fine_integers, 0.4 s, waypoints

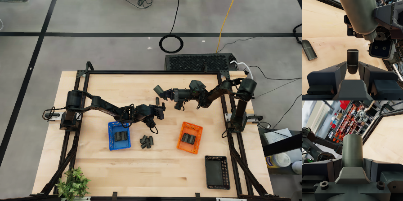R 145 -44 148, 4 100 -5, 54 -6 -84, 38. L 90 -52 85, 44 -81 -39, -44 -58 68, 20. Camera -292 8 1031, 41 0 -91, 0 -100 0
14520,-4445,14759,-15835,-4369,-4708,3793,8953,-5182,8492,20514,-2370,7864,1963

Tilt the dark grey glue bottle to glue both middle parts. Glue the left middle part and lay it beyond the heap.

14511,-3340,15086,-15254,-5316,-5672,0,8122,-5906,8851,19496,-2434,8557,0
